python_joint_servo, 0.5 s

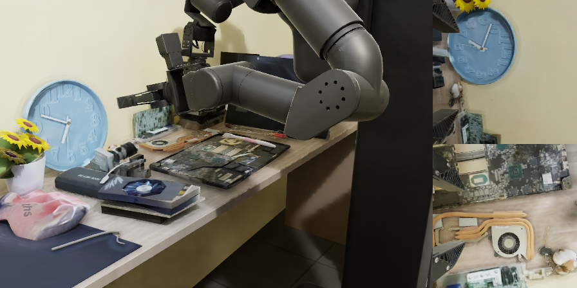R joints -93 -29 109 -97 -59 58 26, 451 -78 99, 1 14 -99, 99 -10 -1, 78. L joints 47 13 6 -147 12 23 -1, 368 228 216, 95 -13 -27, -14 -99 0, 108. Camera -475 995 499, 58 -75 -33, -79 -61 0
right.servo_j([-1.618, -0.513, 1.909, -1.700, -1.022, 1.013, 0.460])
right.gripper.move(0.078)
left.servo_j([0.814, 0.227, 0.102, -2.573, 0.211, 0.393, -0.017])
left.gripper.move(0.108)

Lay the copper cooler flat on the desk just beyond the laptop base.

right.servo_j([-1.618, -0.530, 1.880, -1.725, -1.017, 1.036, 0.463])
